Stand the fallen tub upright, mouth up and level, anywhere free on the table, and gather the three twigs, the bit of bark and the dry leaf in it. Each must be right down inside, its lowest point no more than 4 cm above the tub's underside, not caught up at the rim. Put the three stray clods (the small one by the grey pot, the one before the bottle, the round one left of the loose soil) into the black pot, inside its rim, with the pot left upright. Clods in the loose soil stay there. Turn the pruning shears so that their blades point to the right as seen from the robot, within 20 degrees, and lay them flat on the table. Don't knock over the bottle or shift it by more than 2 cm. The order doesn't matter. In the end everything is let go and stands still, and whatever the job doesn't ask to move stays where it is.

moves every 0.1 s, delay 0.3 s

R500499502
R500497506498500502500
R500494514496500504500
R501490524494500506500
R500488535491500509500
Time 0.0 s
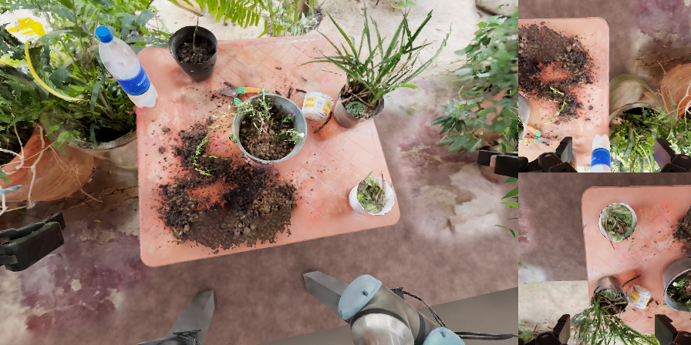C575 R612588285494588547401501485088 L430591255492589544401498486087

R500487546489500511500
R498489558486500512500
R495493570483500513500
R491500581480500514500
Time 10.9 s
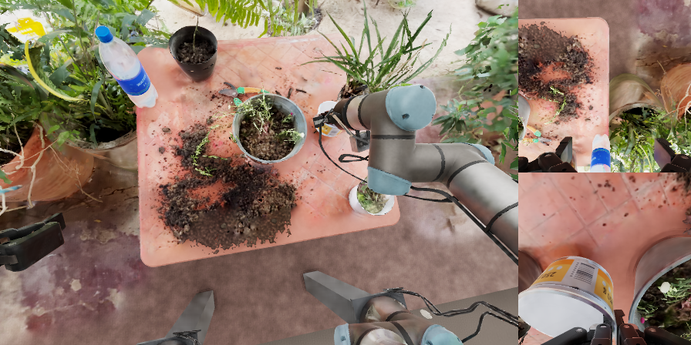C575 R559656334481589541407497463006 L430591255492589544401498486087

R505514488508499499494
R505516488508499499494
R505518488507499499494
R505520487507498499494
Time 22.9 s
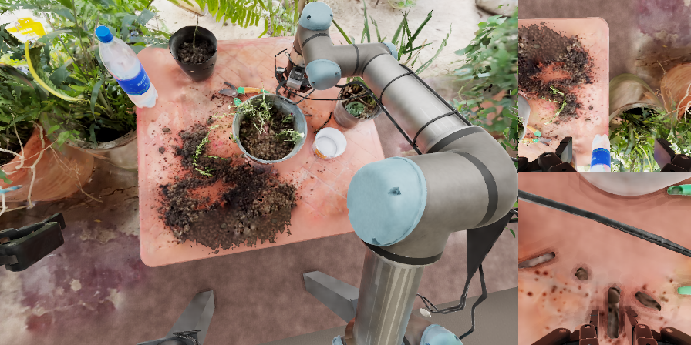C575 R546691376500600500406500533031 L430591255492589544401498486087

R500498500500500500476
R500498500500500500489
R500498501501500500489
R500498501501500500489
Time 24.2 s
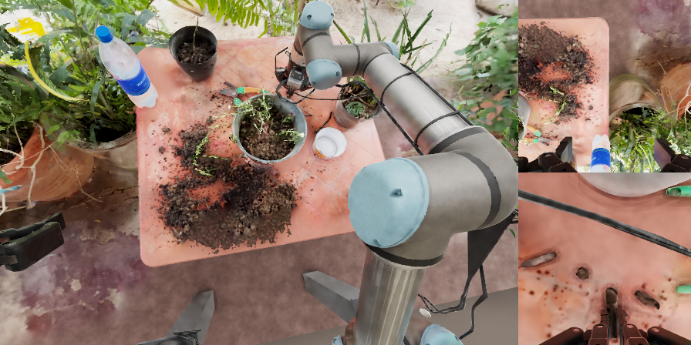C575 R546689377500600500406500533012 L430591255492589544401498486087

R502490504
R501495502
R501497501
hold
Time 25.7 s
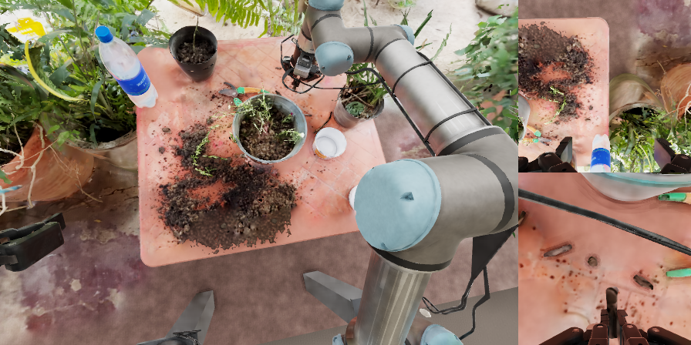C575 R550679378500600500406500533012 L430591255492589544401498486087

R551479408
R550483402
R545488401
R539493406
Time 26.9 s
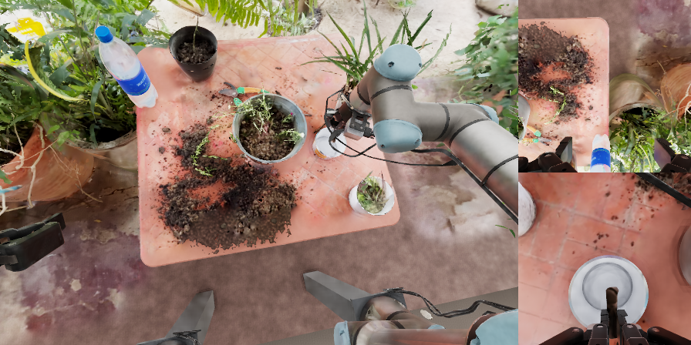C575 R576669328500600500406500533011 L430591255492589544401498486087

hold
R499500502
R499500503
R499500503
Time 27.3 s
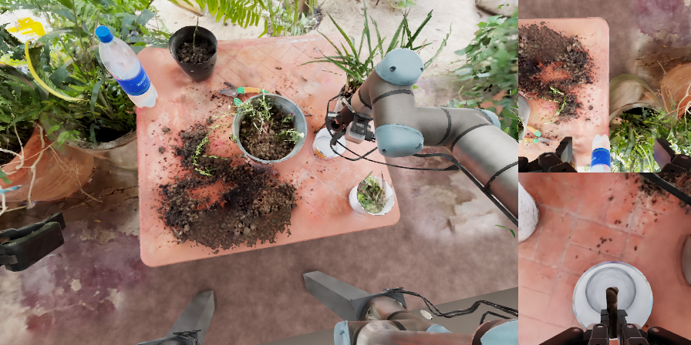C575 R577669327500600500406500533011 L430591255492589544401498486087

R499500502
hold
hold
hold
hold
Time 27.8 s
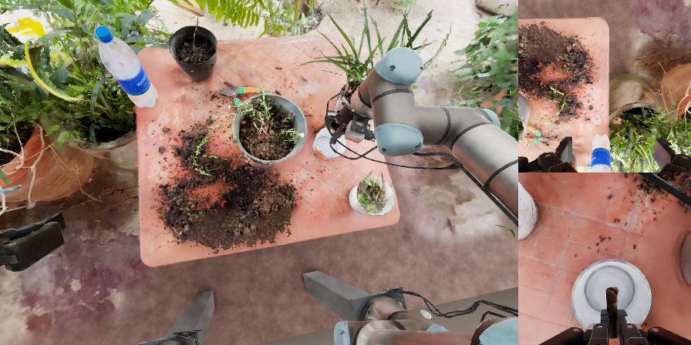C575 R577669327500600500406500533011 L430591255492589544401498486087

hold
R501506499
R501512499
R501518499
R501522500
R501524500
R500521500
R500521500
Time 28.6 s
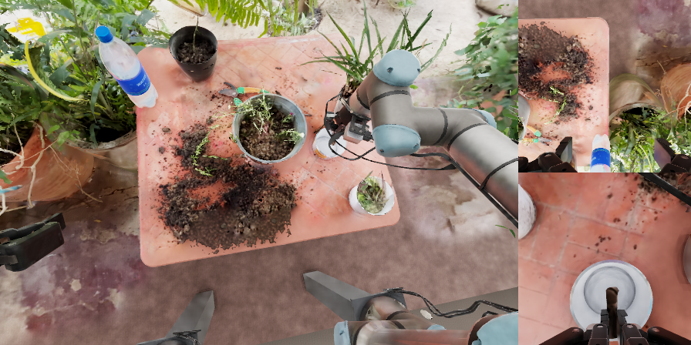C575 R576671327500600500406500533011 L430591255492589544401498486087

R500522500
R500523500
R500524500
R500525500
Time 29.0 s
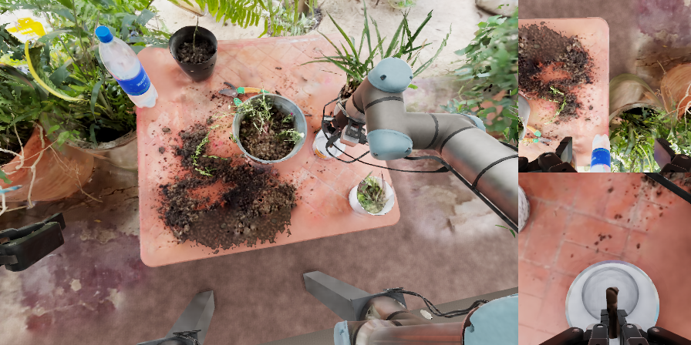C575 R576677327500600500406500533011 L430591255492589544401498486087

R500521500
R500515500500500500514
R500509500500500500514
R500505500500500500514
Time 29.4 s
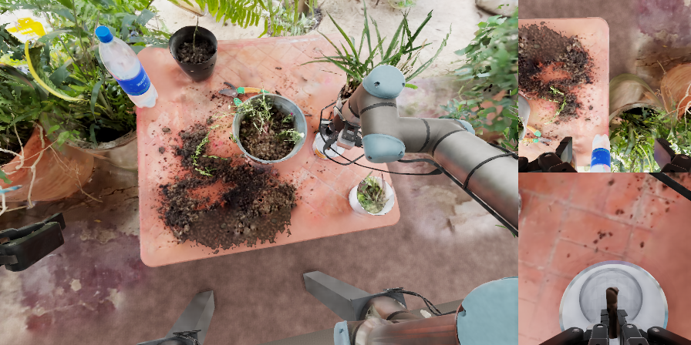C575 R576682327500600500406500533011 L430591255492589544401498486087

R500503500500500500514
R500502500500500500513
hold
hold
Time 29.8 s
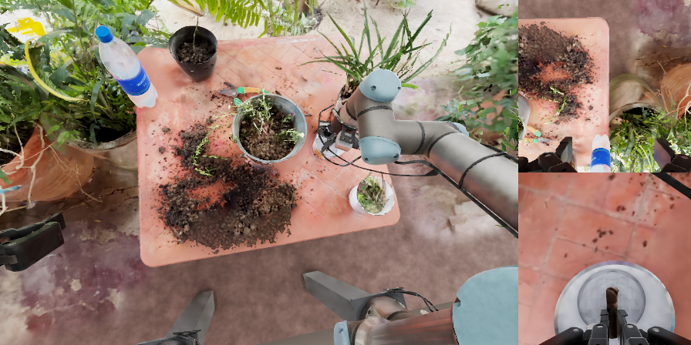C575 R576685327500600500406500533018 L430591255492589544401498486087

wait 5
R500479501500501500505
R500458501500502500505
R496439509500508501505
R491427516500514501505
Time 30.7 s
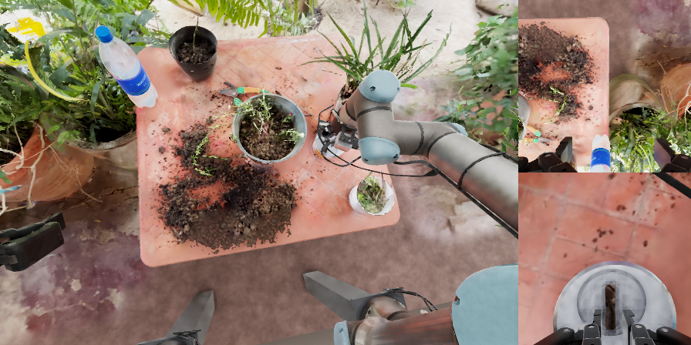C575 R576685327500600500406500533025 L430591255492589544401498486087

R492441515500513501500
R493458511500510500500
R496475506500506500500
R498486503500503500500
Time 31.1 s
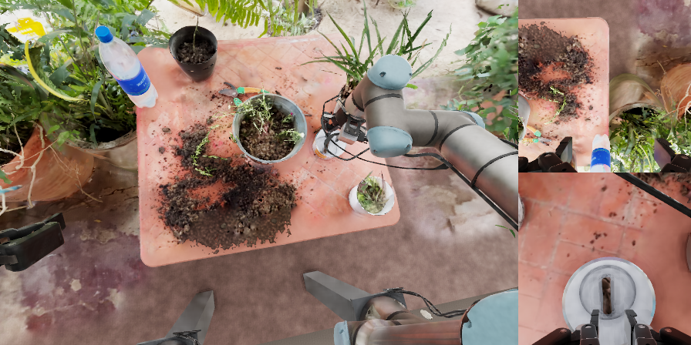C575 R576674329500600500408500538030 L430591255492589544401498486087

R499493502
R500496501
R500497501
hold
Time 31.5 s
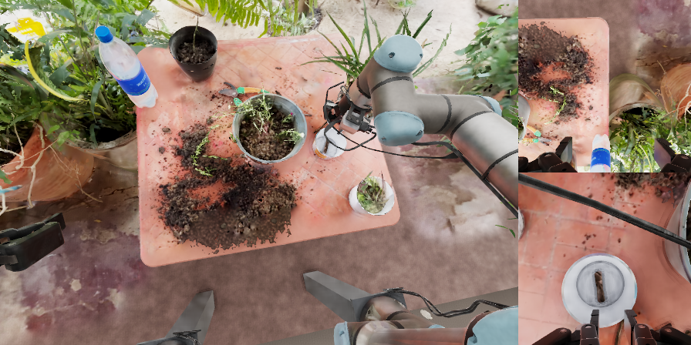C575 R574666331500600499410500544030 L430591255492589544401498486087

hold
hold
hold
hold
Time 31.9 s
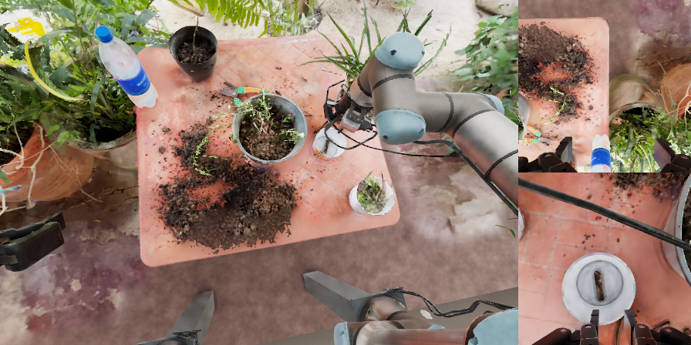C575 R574665331500600500411500545030 L430591255492589544401498486087

R499502501500501500500
R498504504500505500500
R496506509500511500500
R492510515500518500500
R489513522500525501500
R486516527500531501500
R484519531499536501500
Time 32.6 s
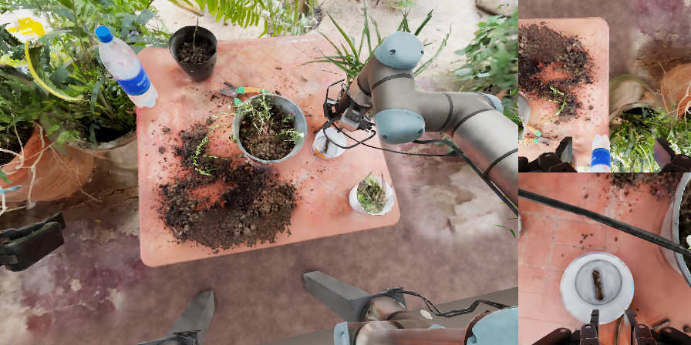C575 R574665332500600500412500548030 L430591255492589544401498486087

R482522534499540501500
R480525535499543501500
R479527535499544501500
R479528534499544502500
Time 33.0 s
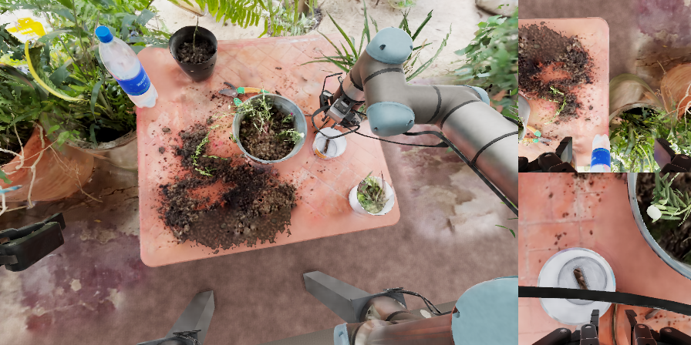C575 R571669338499600500426499567030 L430591255492589544401498486087

R480528533499542502500
R481526530499539501500
R483524526499534501500
R485520521499528501500
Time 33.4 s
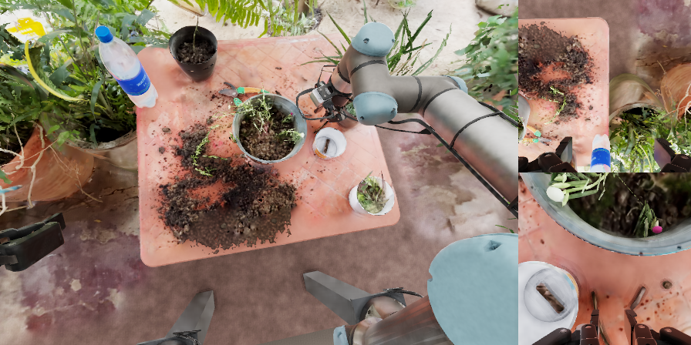C575 R566675346498600500455499589030 L430591255492589544401498486087

R489516515499521501500
R493511510499513501500
R496507505499508500500
R498504503500504500500
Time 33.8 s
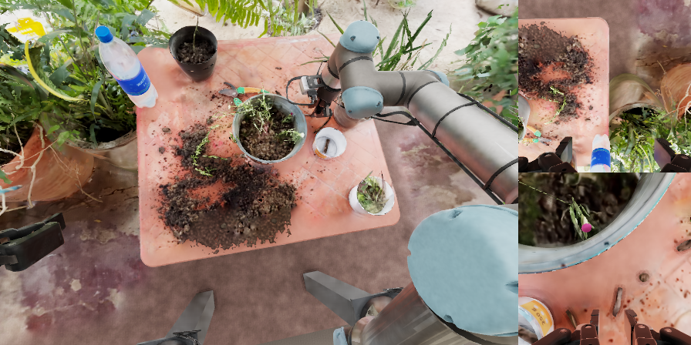C575 R562680353497600500483500598030 L430591255492589544401498486087

R499503501
R499502500
R500502500
hold
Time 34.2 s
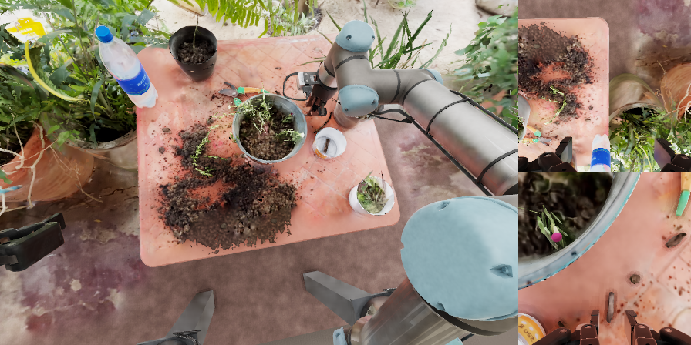C575 R561682354496600500491500600030 L430591255492589544401498486087

hold
hold
hold
hold
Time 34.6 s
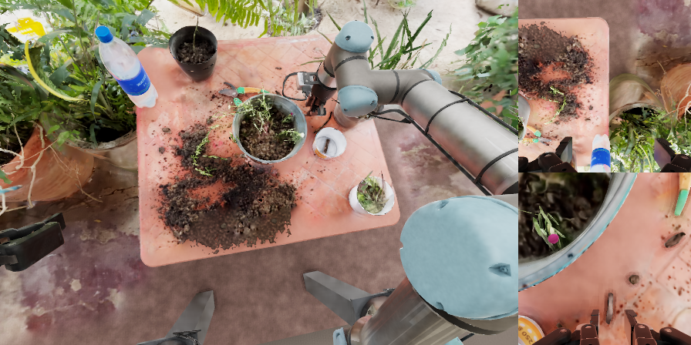C575 R560682355496600500492500600030 L430591255492589544401498486087

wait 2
R500505500
R500511500
R500517500
R499522500
R499524500
R499519500
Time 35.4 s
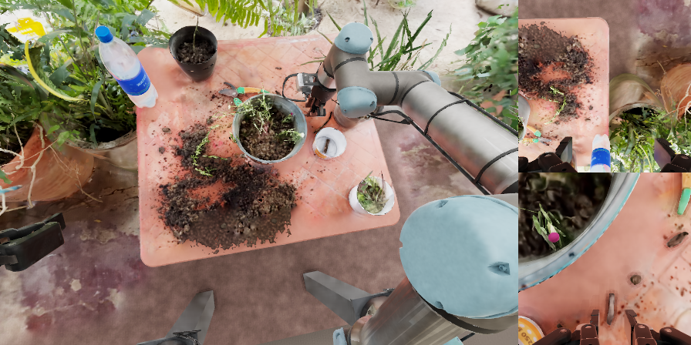C575 R560683354497600500492500600030 L430591255492589544401498486087

R500515500
R500510500
R500507500
R500505500
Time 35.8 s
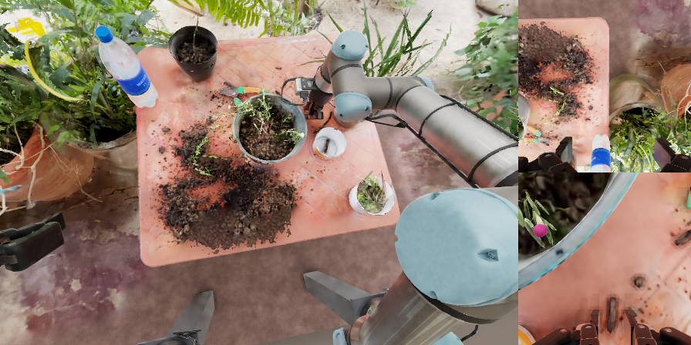C575 R560688354497600500492500600030 L430591255492589544401498486087

R500503500499500500470
R500502500499500500470
R500501500500500500470
hold
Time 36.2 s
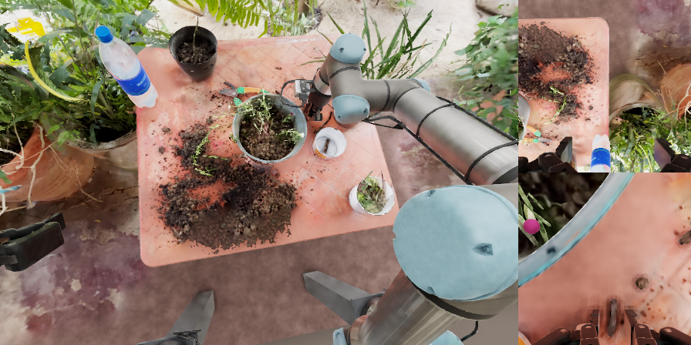C575 R560690354497600500492500600030 L430591255492589544401498486087

R500500500500500500477
R500500500500500500491
R500500500500500500495
R500500500500500500495
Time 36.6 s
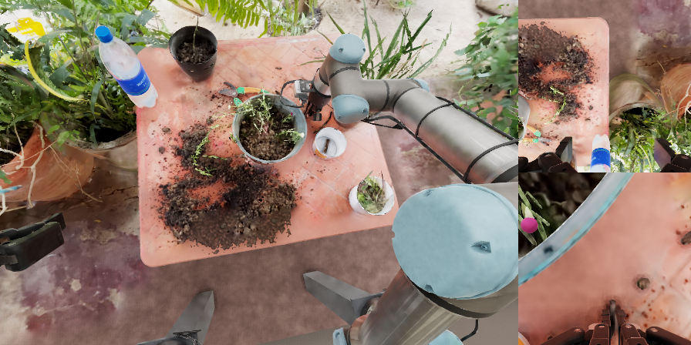C575 R560691354497600499492500600007 L430591255492589544401498486087

R500500500500500500495
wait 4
R502484504
R504468509
R507454517500500499494
R510444524
R509455520
R507468515
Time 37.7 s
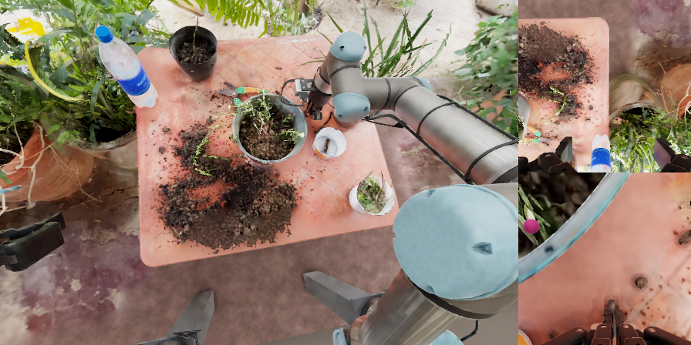C575 R561688355497600499492501600006 L430591255492589544401498486087

R504480509
R502489505
R501493503
R501495501
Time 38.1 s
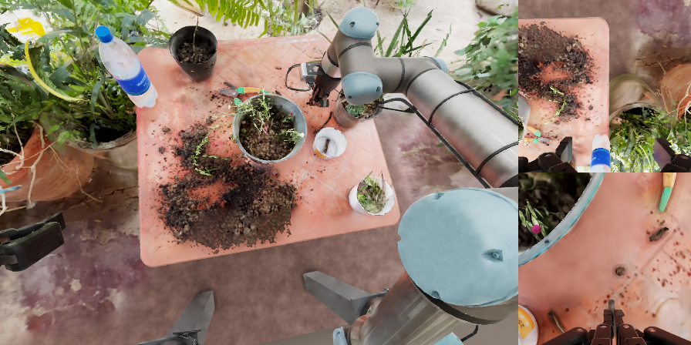C575 R563678360497600499492501600006 L430591255492589544401498486087

R501497501
R501498500
hold
hold
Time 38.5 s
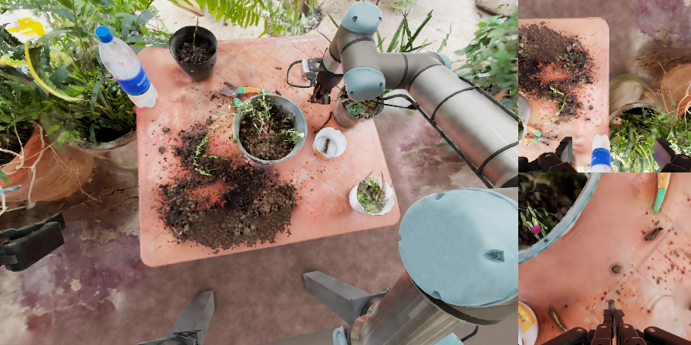C575 R563676360497600499492501600006 L430591255492589544401498486087

hold
hold
hold
hold
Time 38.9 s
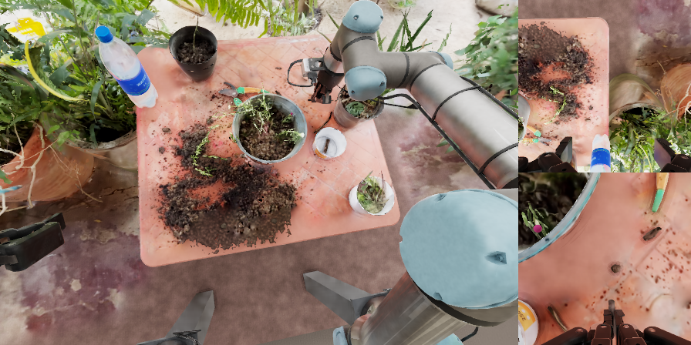C575 R563676360497600500492500600006 L430591255492589544401498486087

R503498493500500499494
R513492474
R526485448
R538481421500500498494
R544481401
R542485396
R534490410
R522494436
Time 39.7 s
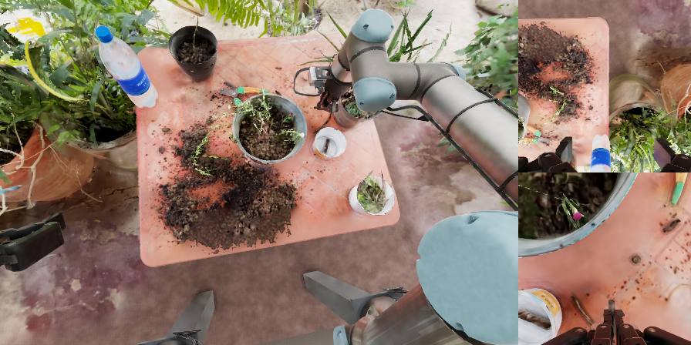C575 R569673350498600499492500600006 L430591255492589544401498486087

R513497461
R507499479
R503499490
R502500496
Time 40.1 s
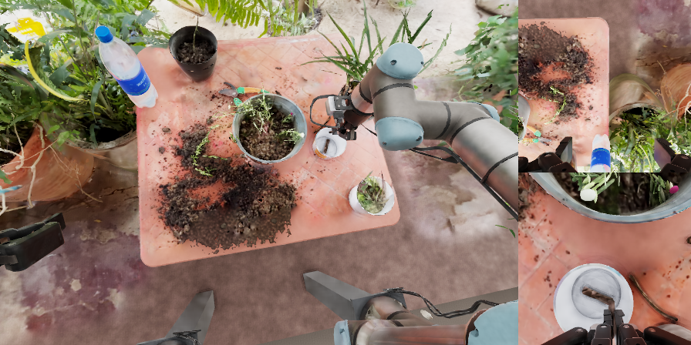C575 R577670328499600499492500600006 L430591255492589544401498486087

hold
hold
hold
hold
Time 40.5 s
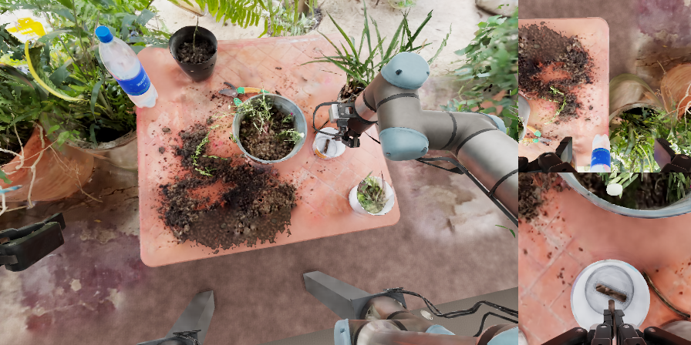C575 R579669324499600499492500600006 L430591255492589544401498486087

hold
hold
hold
hold
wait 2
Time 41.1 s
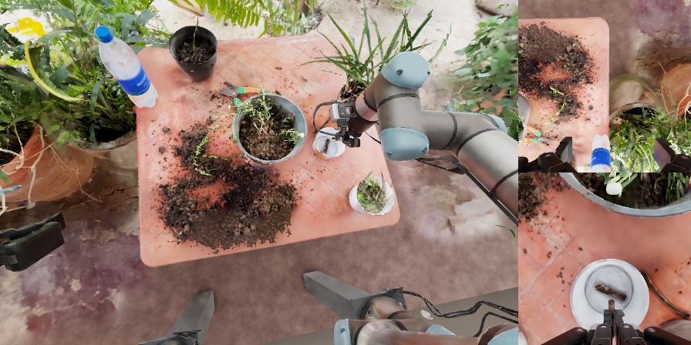C575 R579669325500600500492500600006 L430591255492589544401498486087

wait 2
R499506499
R500512499
R500518499
R500521500
R500523500
R500519500
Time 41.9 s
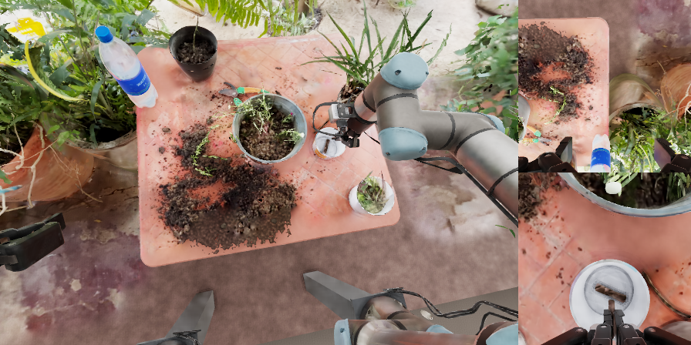C575 R579671325500600499492501600006 L430591255492589544401498486087

R500520500
R500520500
R500522500
R500524500
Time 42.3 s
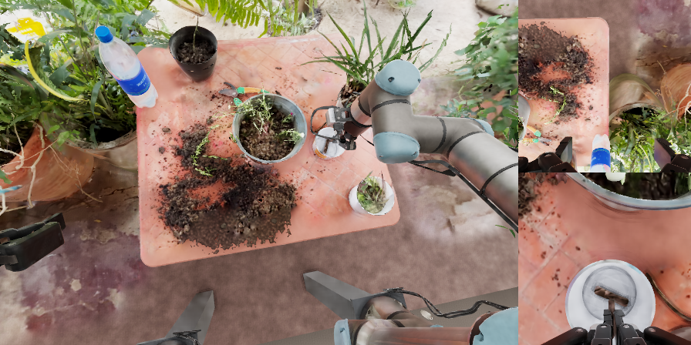C575 R579676325500600499492501600006 L430591255492589544401498486087

R500524500
R500520500
R500514500500500500518
R500508500500500499518
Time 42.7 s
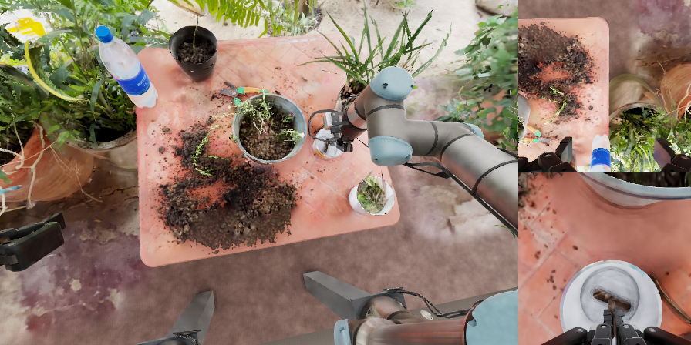C575 R579681325500600499492501600006 L430591255492589544401498486087

R500504500501500499518
R500502500501500500518
R500501500500500500516
hold
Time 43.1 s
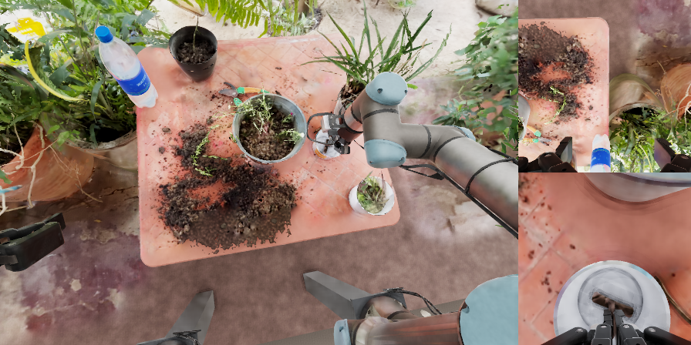C575 R579684325500600499492501600007 L430591255492589544401498486087

hold
hold
hold
hold
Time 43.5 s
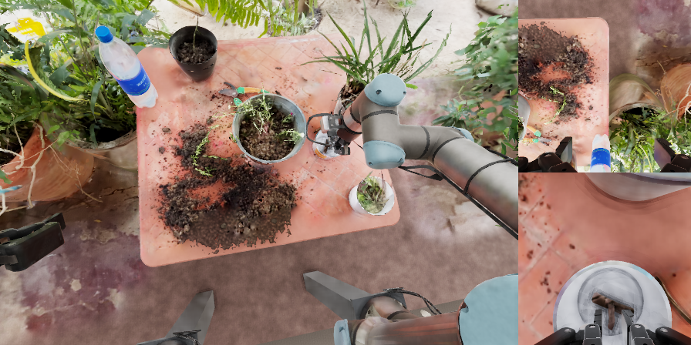C575 R578685324500600500492500600024 L430591255492589544401498486087

hold
hold
hold
R500481500
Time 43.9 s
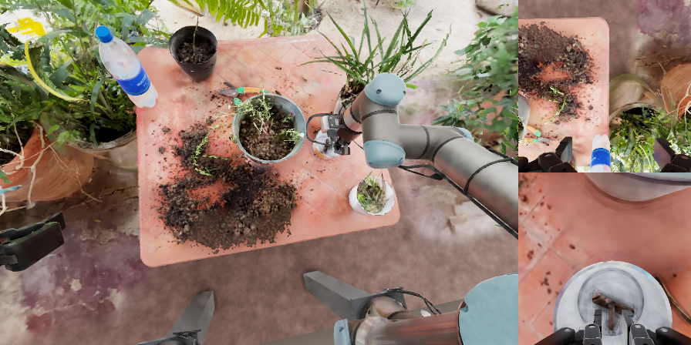C575 R578685325500600499492501600024 L430591255492589544401498486087

R500462501501499500500
R498452509501492500510
R495447517501486500510
R495460516501487500510
R496473512500490500510
R497484507500494500506
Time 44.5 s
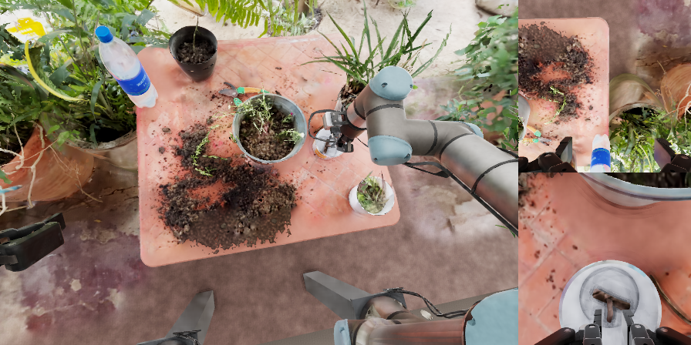C575 R578678325500600499490501599024 L430591255492589544401498486087

R498491504500497500500
R499495502
R499497501
hold
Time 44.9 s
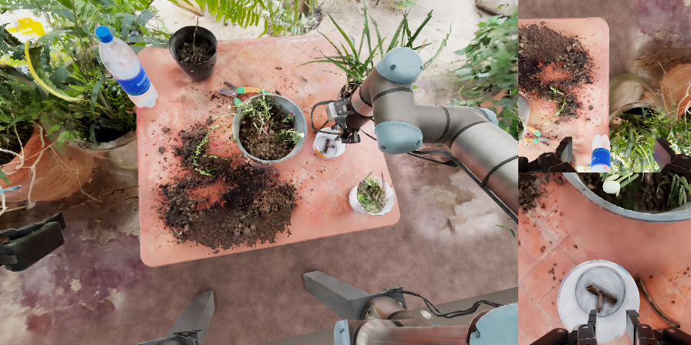C575 R578671328500600499481500598034 L430591255492589544401498486087

hold
hold
hold
R500501501500499500500
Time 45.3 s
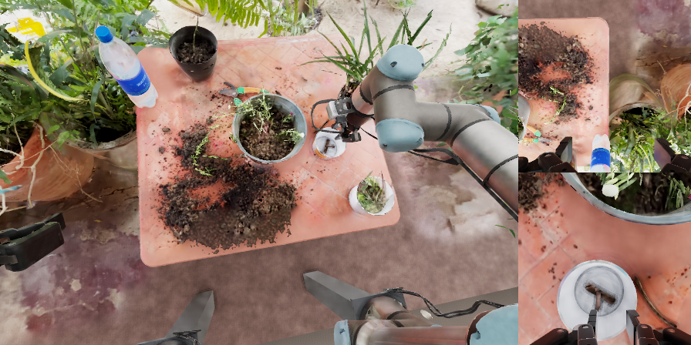C575 R577670329500600500480500598034 L430591255492589544401498486087

R499501503500497500500
R496501507500493500500
R494501513500488500500
R491502518500482500500
R488502523500477500500
R484503528500472500500
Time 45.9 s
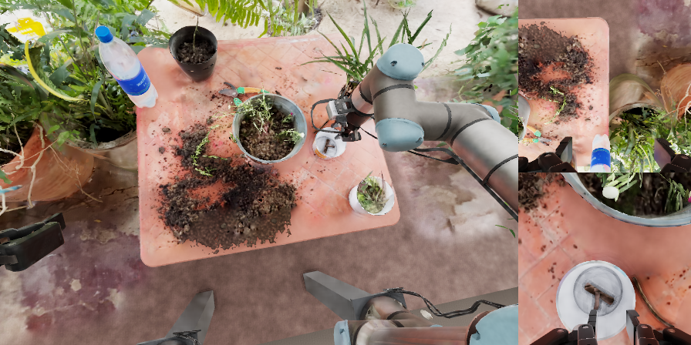C575 R577669330500600500477500597034 L430591255492589544401498486087

R481503532500467500500
R478504535500463500500
R476505538500460500500
R473506540500457500500
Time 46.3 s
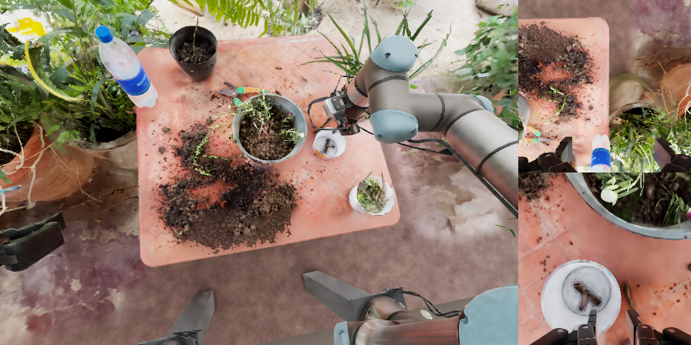C575 R574670335500600500460500592034 L430591255492589544401498486087

R471508541499454500500
R468509542499452500500
R466510542499451499500
R465512542500450500500
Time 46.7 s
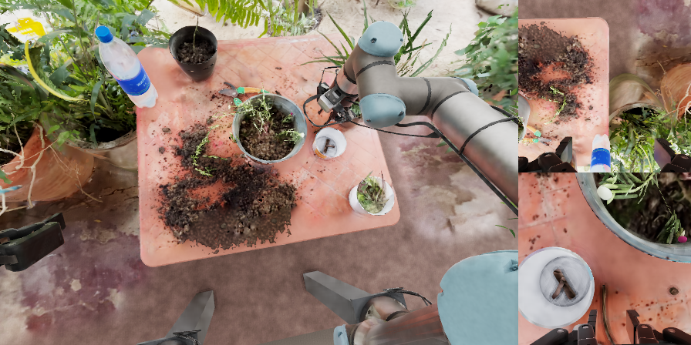C575 R568670344500600501433499574034 L430591255492589544401498486087

R464513541500449500500
R463514539500449500500
R462515537500450500500
R462516534500451500500
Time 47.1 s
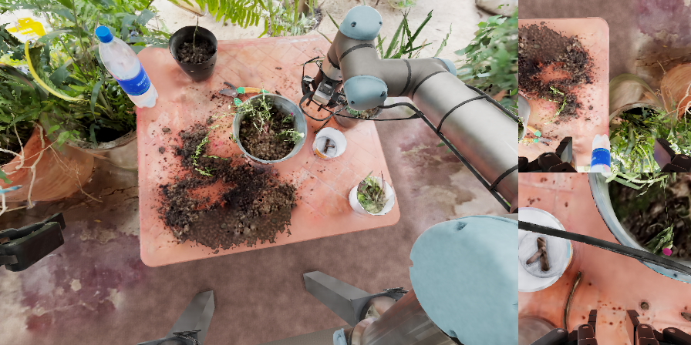C575 R560672354500600500409500541034 L430591255492589544401498486087

R463516532500453499500
R464516529500455499500
R466516526499458499500
R468516523499461499500
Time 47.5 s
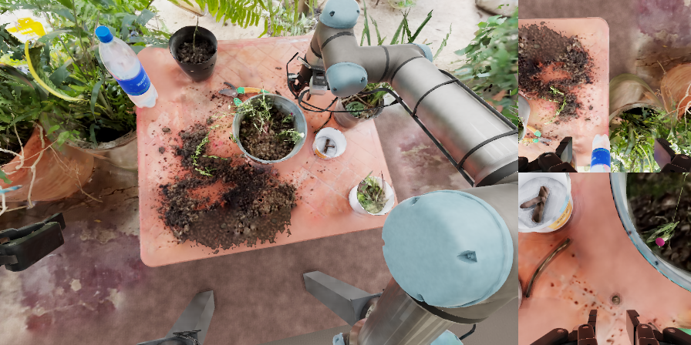C575 R551675363500600500400500500034 L430591255492589544401498486087

R471515520499465500500
R475514517499469500500
R479512514500474500500
R483510511500479500500
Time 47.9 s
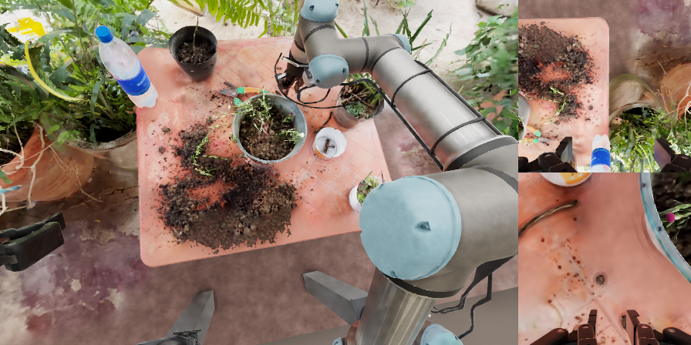C575 R543678370500600500406500465034 L430591255492589544401498486087

R487508507500485500500
R492506504500491500500
R495505502499495500500
R498504501
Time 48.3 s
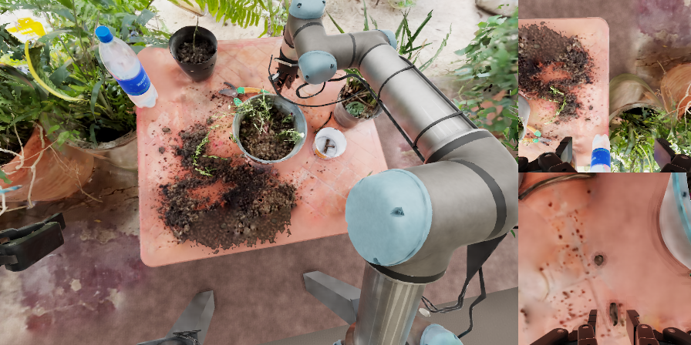C575 R537681374500600500417500444034 L430591255492589544401498486087

R499503500
R500503500
R500503500
R500502500
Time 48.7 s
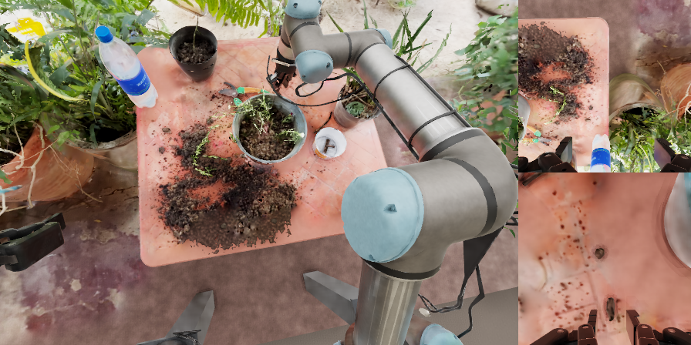C575 R536682374500600500421500439034 L430591255492589544401498486087

hold
hold
hold
hold
